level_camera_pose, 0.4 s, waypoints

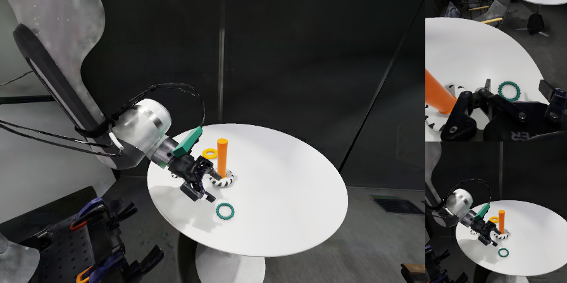R 14 356 327, 80 57 -20, -25 0 -97, 88. Camera 454, 0 49 87, 100 1 0
R504589332580557480475500403088

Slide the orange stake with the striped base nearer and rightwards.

R502597330580558485482500402088
